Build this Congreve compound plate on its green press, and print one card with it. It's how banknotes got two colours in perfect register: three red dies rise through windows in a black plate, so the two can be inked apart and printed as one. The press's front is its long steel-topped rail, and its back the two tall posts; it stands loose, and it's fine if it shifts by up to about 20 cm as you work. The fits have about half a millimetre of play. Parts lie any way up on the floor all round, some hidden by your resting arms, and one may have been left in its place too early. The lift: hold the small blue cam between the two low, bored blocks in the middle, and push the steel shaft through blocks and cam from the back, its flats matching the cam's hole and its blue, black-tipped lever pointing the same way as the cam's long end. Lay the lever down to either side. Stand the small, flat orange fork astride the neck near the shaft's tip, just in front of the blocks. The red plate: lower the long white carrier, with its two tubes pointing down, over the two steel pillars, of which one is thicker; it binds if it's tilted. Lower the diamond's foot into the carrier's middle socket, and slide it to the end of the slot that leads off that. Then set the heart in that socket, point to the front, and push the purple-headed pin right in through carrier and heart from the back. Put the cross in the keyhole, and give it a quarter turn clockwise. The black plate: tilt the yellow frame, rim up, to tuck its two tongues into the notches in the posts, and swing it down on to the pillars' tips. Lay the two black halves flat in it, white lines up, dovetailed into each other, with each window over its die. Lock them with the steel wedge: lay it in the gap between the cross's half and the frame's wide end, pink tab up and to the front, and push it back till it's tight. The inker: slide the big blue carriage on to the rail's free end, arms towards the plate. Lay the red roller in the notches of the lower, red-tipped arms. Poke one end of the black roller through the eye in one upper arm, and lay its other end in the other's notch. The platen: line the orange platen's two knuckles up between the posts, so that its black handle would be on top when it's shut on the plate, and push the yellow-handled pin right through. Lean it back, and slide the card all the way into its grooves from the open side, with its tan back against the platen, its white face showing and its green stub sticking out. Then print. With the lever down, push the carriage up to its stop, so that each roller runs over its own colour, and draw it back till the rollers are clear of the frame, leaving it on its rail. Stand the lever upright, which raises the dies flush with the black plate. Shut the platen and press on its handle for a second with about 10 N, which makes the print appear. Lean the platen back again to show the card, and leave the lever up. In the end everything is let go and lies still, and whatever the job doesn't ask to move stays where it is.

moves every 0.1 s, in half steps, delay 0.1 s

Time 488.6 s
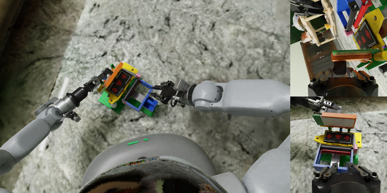C576 R504769324439575527541500591022e622659288 L463762343571510570465591523031e387686236

L525510484518500532500
L523512484517500530500
L521514486517500530500
L521516486518500532500
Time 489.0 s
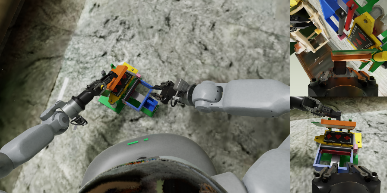C576 R504769324439575527541500591022e622659288 L468763341568516572445576535031e386684234

L521518486518500532500
L519520487516500532500
L516522489516500532500
L516522489516500532500e507516485
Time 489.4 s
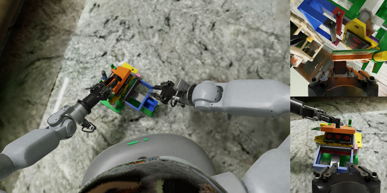C576 R504769324439575527541500591022e622659288 L472767338564521574430555545031e385684234

L514524490517498530500e512522478
L512524492517498530500
L509524494517498528500
L505522495514498523500e513520486
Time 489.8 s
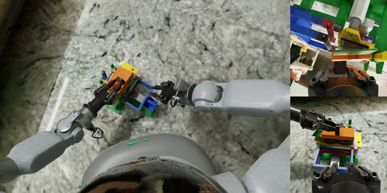C576 R504769324439575527541500591022e622659288 L475771336559524577420531551031e387687232

L503518496510498520500e514522478
L500518498509498518500
L502518498509498516500
L500518498511498516500
